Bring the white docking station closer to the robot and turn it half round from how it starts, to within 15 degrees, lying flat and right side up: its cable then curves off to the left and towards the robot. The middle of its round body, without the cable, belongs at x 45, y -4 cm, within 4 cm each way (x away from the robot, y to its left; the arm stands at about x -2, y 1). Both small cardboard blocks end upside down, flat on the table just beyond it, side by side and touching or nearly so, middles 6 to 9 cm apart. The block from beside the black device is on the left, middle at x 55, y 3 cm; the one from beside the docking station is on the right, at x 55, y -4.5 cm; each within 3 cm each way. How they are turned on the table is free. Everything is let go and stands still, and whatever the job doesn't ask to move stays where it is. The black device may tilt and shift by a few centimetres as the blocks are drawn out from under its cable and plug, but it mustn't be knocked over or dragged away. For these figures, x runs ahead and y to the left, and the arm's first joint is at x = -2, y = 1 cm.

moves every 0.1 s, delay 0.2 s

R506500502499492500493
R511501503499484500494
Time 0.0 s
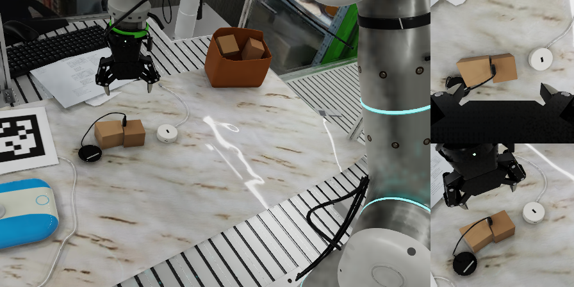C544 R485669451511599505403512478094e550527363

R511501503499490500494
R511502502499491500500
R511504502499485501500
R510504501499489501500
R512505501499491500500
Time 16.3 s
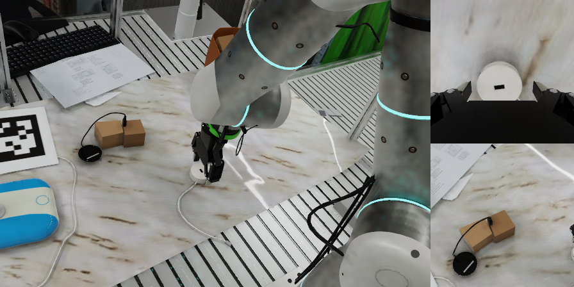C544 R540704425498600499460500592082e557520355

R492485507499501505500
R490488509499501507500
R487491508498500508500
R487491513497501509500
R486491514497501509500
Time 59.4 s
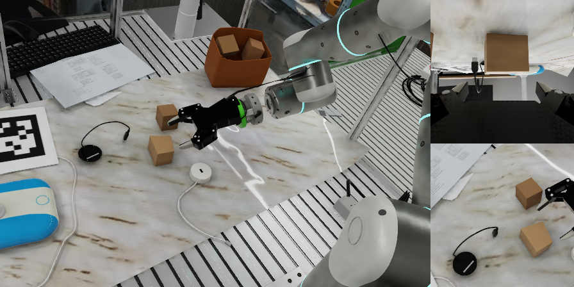C544 R516690442416539463460502592085e615555404

R502500514
R501501517
R501502517
R500501516500500499500
R500502517
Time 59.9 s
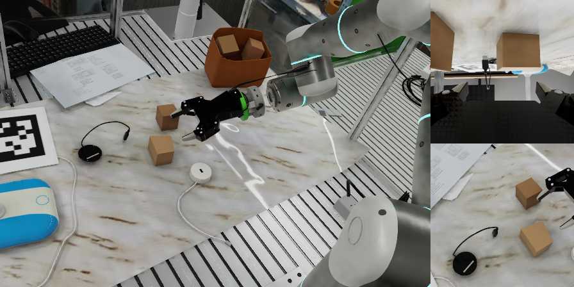C544 R517688449415539463461501592085e615557405

R499502517500500499500
R499503517
R499503516500500498500
R499503516
R498502516
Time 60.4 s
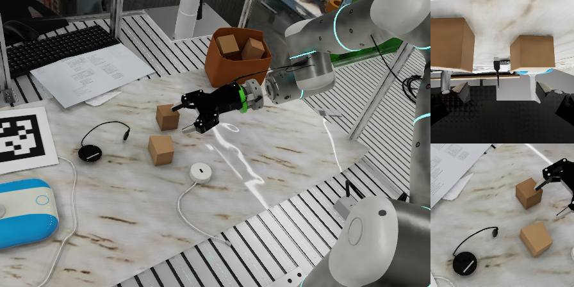C544 R517688456416540463461503592085e614560407

R498503515500500499500
R499504514
R499503513500500499500
R499503512
R499503511500500498500
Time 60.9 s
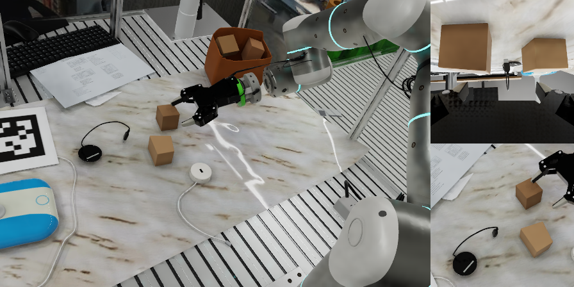C544 R516689463417541463461504592085e613563409

R499503509
R499502508
R500502507
R500502507
R500502507
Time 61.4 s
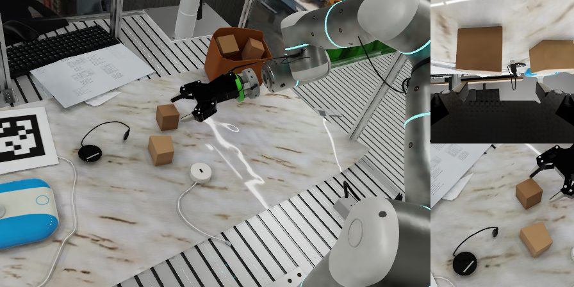C544 R515689467417542463461505592085e611565411

R499502506
R500502505
R500502504500500499500
R500502504
R499502504
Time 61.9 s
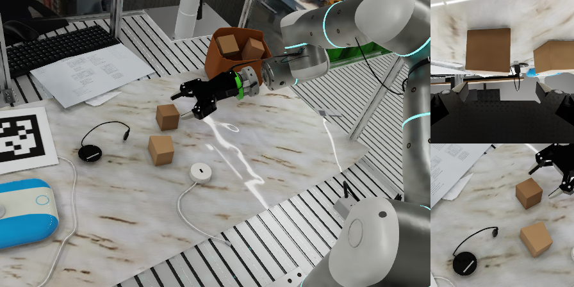C544 R515690470417542463461505592085e611567411

R500502504
R500502504499500499500
R500502504
R499502505
R500502504
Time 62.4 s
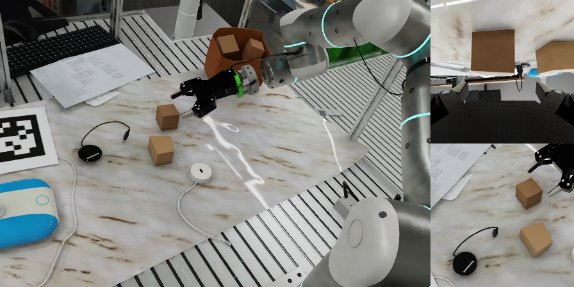C544 R515690472418542463462507592085e610568412

R500502504
R500502504
R500502503
R500502501
hold
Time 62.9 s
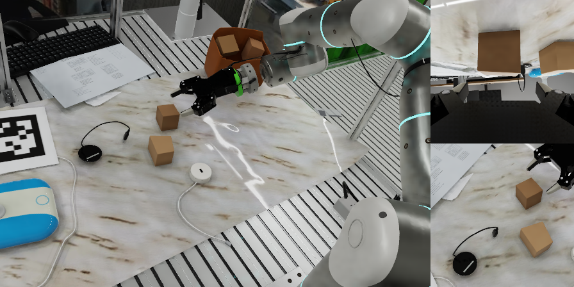C544 R515690474418542463462507592085e610570413

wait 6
R498504499
R497508499
R496510498
R496509498
R496508499
